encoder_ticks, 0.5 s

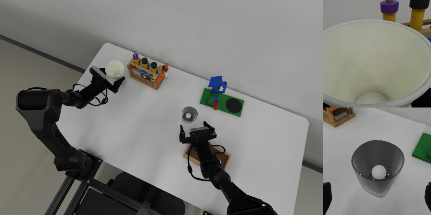R joints 35 105 -35 1 -34 -1, 345 -67 92, 70 48 -52, 56 -83 0, 100. L joints 26 113 -38 47 -62 -8, 425 367 111, 93 -24 -27, -27 -96 -9, 73. Camera 109 -19 869, 31 14 -94, 42 -91 0
2443,3242,1655,2060,1661,2033,100,2349,3335,1617,2578,1345,1954,73

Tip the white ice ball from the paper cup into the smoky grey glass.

2443,3242,1655,2060,1661,2033,100,2393,3383,1559,2511,1381,1914,71
